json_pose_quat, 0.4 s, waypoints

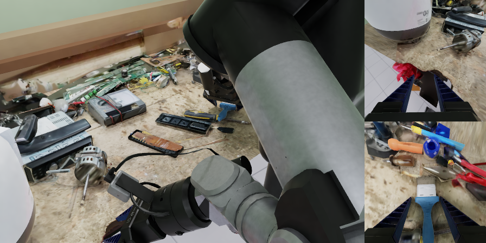R 334 -237 13, 23 -54 -81, -92 -39 -1, 75. L 172 348 59, 71 39 -59, 47 -88 -1, 55. Camera -225 549 637, 57 -58 -59, -71 -70 0
{"right": {"position": [0.334, -0.237, 0.013], "rotation": [0.168, 0.791, -0.528, 0.260], "gripper": 0.075}, "left": {"position": [0.172, 0.348, 0.059], "rotation": [0.114, -0.864, -0.216, -0.440], "gripper": 0.055}}

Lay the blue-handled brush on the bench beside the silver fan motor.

{"right": {"position": [0.334, -0.236, 0.012], "rotation": [0.167, 0.793, -0.525, 0.261], "gripper": 0.021}, "left": {"gripper": 0.056}}
